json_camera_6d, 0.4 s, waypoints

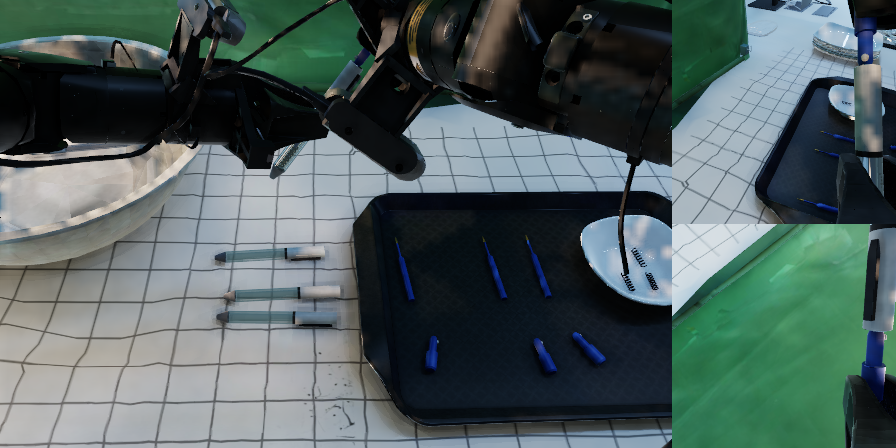R 41 -159 460, -21 -37 91, -79 -49 -38, 10. L -21 -96 492, 88 -4 47, 39 62 -68, 13. Camera 518, 3 -67 -74
{"right": {"position": [0.041, -0.159, 0.460], "rotation": [-0.580, 0.794, 0.184, -0.786, -0.486, -0.382], "gripper": 0.010}, "left": {"position": [-0.021, -0.096, 0.492], "rotation": [0.267, -0.781, -0.564, 0.388, 0.623, -0.679], "gripper": 0.013}}

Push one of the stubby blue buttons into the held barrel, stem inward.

{"right": {"position": [0.038, -0.156, 0.460], "rotation": [-0.579, 0.795, 0.183, -0.787, -0.486, -0.380], "gripper": 0.000}, "left": {"position": [-0.021, -0.096, 0.492], "rotation": [0.267, -0.781, -0.564, 0.388, 0.623, -0.679], "gripper": 0.000}}
